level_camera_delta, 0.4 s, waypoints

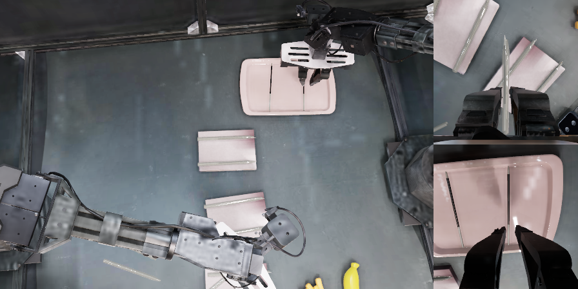R 198 892 456, -1 100 0, 100 1 -6, 9. L 24 854 37, 0 100 -1, 62 -1 -78, 7. Camera 937, -1 95 32, 100 1 0

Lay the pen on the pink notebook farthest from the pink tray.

R499502498500499500499 L505526469501539499493
